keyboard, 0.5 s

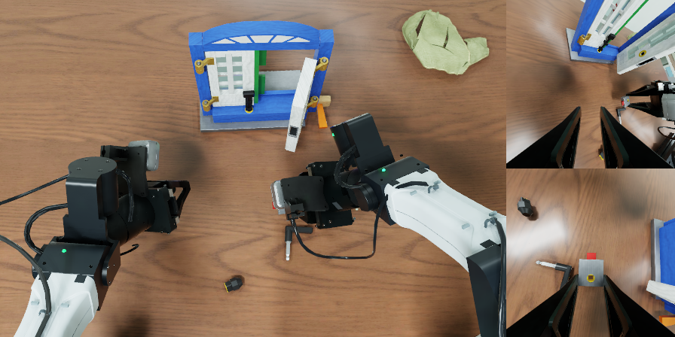R 73 842 248, -58 81 9, -14 -21 97, 32. L -119 773 250, 48 65 59, 86 -48 -17, 25. Camera 901, 0 94 34, 100 0 0

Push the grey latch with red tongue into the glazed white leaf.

R> a20 f5 s5 i10 q6 j5 x32 L> d10 f21 s16 i2 e11 l7 x1
